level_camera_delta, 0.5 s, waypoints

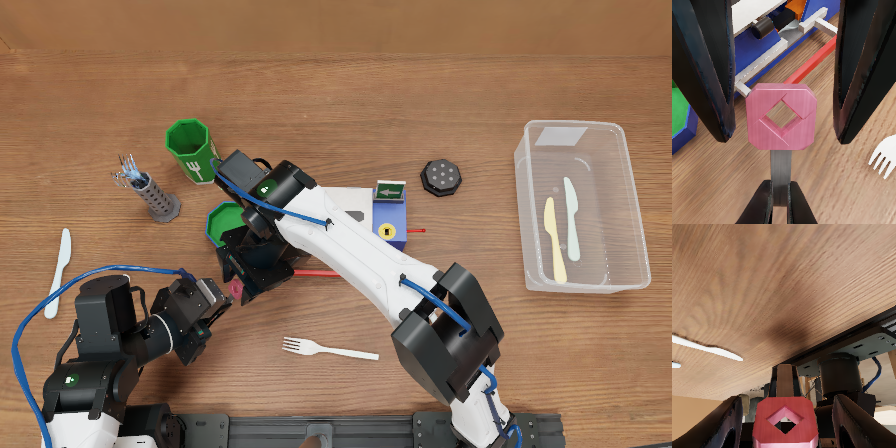R -156 713 162, -48 78 -40, 63 -1 -78, 45. L -185 738 140, 61 63 48, 63 -1 -78, 8. Camera 861, -1 94 35, 100 1 0

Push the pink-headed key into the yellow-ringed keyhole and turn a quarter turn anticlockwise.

R500496500501500501493 L500500500500500500493
